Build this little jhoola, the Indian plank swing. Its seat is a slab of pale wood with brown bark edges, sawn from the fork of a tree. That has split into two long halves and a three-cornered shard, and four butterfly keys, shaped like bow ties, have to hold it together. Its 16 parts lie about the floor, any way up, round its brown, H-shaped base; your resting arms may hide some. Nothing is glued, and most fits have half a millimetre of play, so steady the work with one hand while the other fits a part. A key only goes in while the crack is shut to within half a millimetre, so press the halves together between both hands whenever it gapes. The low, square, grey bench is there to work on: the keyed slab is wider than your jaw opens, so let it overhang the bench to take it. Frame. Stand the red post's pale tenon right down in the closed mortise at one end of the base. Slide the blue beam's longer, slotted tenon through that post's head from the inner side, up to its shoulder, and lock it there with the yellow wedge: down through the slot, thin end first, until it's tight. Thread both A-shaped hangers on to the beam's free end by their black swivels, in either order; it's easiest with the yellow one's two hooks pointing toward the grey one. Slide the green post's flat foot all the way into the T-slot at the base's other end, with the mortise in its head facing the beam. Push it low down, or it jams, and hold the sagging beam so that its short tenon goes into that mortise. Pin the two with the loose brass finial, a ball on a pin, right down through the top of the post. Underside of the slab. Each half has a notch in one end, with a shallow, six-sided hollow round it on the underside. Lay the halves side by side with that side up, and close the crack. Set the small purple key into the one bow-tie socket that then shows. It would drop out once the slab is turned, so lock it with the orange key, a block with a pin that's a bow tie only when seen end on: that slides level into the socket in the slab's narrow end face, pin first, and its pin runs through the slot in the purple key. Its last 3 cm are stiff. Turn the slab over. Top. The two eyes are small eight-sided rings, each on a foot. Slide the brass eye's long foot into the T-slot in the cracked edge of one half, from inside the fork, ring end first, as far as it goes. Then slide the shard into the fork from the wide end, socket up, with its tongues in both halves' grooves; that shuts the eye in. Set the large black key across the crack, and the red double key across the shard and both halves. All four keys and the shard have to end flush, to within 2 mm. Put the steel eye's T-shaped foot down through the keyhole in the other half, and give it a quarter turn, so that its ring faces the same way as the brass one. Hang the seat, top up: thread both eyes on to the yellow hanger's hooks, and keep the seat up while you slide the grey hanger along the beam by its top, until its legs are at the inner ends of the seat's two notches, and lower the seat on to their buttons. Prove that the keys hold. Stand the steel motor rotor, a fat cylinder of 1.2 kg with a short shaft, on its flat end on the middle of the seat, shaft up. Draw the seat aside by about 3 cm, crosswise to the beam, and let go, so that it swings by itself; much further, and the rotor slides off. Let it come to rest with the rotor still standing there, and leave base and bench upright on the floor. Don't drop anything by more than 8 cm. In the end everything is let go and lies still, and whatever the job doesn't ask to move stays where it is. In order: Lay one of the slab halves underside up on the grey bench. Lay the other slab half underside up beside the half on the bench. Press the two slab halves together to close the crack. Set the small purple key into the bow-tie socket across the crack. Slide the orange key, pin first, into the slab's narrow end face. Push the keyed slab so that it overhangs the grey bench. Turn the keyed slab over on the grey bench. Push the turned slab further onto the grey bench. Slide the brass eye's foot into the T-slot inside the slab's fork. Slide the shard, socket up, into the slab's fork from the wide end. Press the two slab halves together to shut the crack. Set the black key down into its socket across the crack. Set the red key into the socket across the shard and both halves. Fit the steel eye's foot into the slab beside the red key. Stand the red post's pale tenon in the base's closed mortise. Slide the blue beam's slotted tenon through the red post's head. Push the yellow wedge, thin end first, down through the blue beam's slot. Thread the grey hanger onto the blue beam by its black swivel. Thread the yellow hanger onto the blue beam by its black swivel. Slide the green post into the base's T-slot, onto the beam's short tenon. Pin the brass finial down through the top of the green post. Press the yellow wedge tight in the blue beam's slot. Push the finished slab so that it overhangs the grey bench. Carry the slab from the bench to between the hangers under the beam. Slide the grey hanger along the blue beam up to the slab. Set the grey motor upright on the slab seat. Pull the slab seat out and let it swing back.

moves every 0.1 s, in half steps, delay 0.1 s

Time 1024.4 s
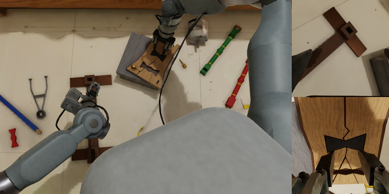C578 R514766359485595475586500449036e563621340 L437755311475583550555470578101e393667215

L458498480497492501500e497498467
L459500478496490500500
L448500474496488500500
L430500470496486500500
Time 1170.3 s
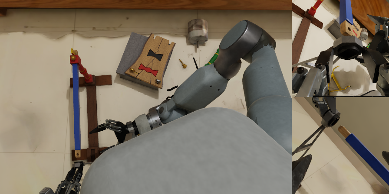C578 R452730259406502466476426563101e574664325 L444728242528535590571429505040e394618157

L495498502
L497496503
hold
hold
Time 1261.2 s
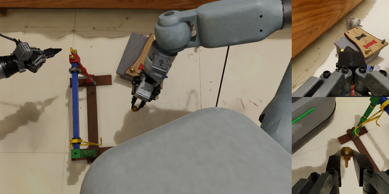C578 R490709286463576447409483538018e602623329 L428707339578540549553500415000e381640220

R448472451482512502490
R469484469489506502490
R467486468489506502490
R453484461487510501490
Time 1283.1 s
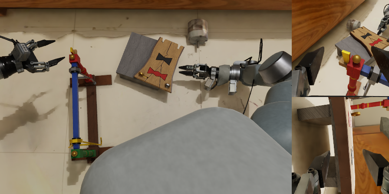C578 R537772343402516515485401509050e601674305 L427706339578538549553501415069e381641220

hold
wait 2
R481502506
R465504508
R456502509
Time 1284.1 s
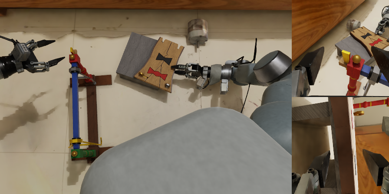C578 R528774344402516514485402509050e598675306 L427706339578538549553501415069e381641220

R491494507500502500491
R501494503500502500491
R501490503500500500480
R498486506502500501484
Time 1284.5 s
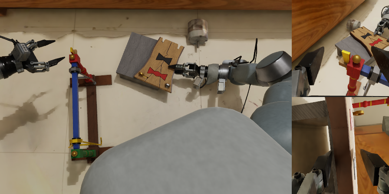C578 R525773344402516515485402509041e599675305 L427706339578538549553501415069e381641220

R498484506502500501473
R496480505500500500480
R496478505500500500476e524482498
R496480505502500501480e523486496
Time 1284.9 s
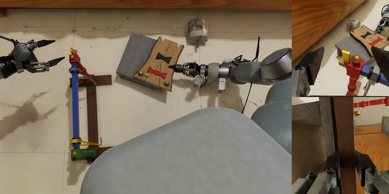C578 R525770345402517515485402509021e602672306 L427706339578538549553501415069e381641220

R496488505501502503481
R499494504499500502481
R499496504500500500481
R499496504
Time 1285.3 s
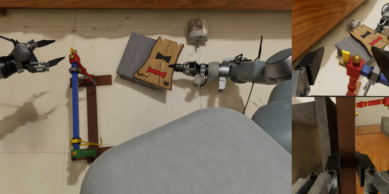C578 R525769345402517515485402509020e604671306 L427706339578538549553501415069e381641220

R499494504
R499496504
R499496504
R499496504
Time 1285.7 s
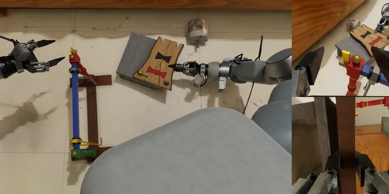C578 R525769345402517515485402509020e604671306 L427706339578538549553501415069e381641220

R499496502
hold
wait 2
R500482500 L489506472498508506510
R500462500 L478510445497516509510
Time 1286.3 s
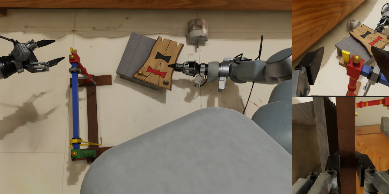C578 R525768345403517515484402509020e605669306 L428706337579539548552501414071e381640220

R499452502 L470512438497518509508
R480456484502496505490 L469514439494518511511
R461460466504490506490 L470516438494518511509
R454466457504488506490 L471512440497518509506
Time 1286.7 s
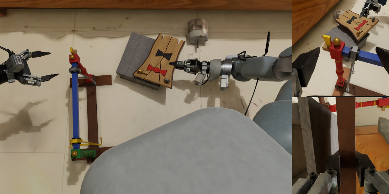C578 R524761344402516514485401507020e611663307 L423708325582545536539501408083e380638217

R452478457505486504490e506500496 L473516441496518511507
R449490449507484505490e496512494 L477518442494518511505
R443494447506486507490 L479518441495518509500
R461496462502492505490 L485514465498512506500e496480505
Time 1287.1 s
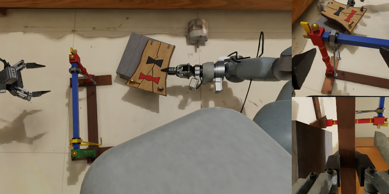C578 R515758335401514505486401501020e611663307 L418711312582552522526501403091e379636216

R462496460502490505490 L489516466497512507505e495478507
R456500452507486505490 L491524456494516511505
R441500440507482505490 L492526446494520511500
R458494463502490505490 L495516466498512506500
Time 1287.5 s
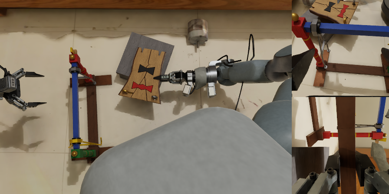C578 R507758326401511497489401496020e608665308 L416715303581557512515499401095e379633217

R462494464504490506490 L499518470498512506505
R455498455507486505490 L500526460495518509505e498484512
R441496440506482507490 L501530451494522511500e498480516
R459494461503490503490e489514494 L502518471497514507500
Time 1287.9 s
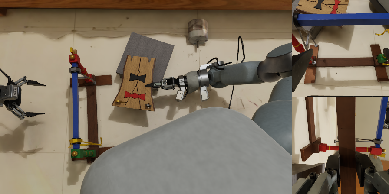C578 R498758318401509489492401491020e604668309 L415719295578562502504497400099e378632217

R461496462503490503490e489514494 L504520472495512507500
R455496455504488506490 L504528461495518509500
R443496442506484507490 L507534453495522509500
R462496460505490504490 L508522473498514506500
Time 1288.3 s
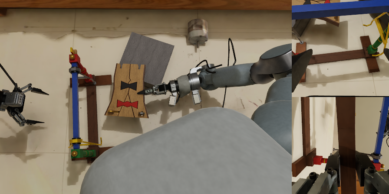C578 R490758310402508481495401487020e601671309 L415724288574567491493494400100e378630219

R463496463505490504490 L508522473496514505500e499484515
R454498453507486505490 L506530462495518509500e499480519
R439496441506482507490 L507536453494522511500
R462494464503490503490 L505520470498512506500
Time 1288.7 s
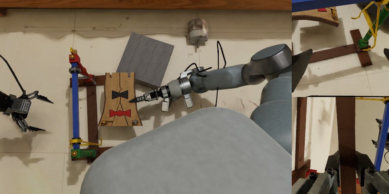C578 R481758302404506473499402482020e595673309 L416730281569570481482491402100e378629222

R462498477504494501490 L508524467495516507500
R449498477506494502490 L506538451493524512500e502490518
R448494474505494504490 L512532457495520509500e501486520
R449494481503496503490e477518493 L508512479497508503500
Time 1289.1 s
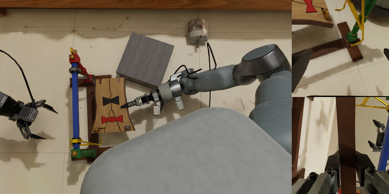C578 R473758297405507469500402479020e590676310 L417736273561573470470486406100e379628224

R447498489504498501490 L500502496
R432494487
R433494486503500503490
R458496493 Le500484511
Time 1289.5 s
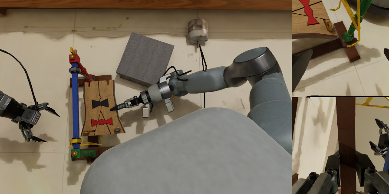C578 R462758294406507468501403476020e585679309 L418737272560574468468485406100e379627225

R463496495503500503490 Le501482513
R461498496
R456494492502500501490
R472492496
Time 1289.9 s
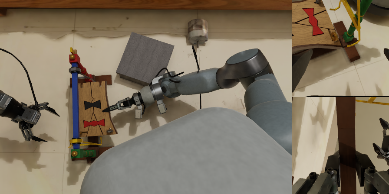C578 R455759294406508468501403474020e580681309 L418737272559574468468485406100e379625226

R478492496
R474492495501498503490
R472492494 Le500484511
R478494496 Le502484511
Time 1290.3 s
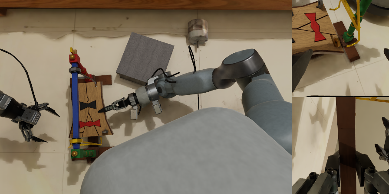C578 R451759293406508468501404473020e577681309 L418737272560574468469485406100e379625226

R482496496
R481496495501500503490
R479494494
R483494494
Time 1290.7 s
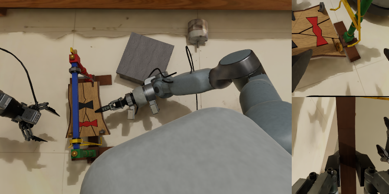C578 R448759293406508468501404472020e575682309 L418737272559574468468485406100e379623228

R491496495
R495496496
R495496496
R493494495
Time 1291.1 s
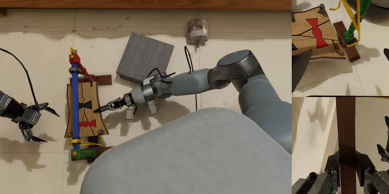C578 R447759293406508468501404472020e574682309 L418737271559574468468485406100e379623228

R494494493
R496496494
R499496497
R499498497
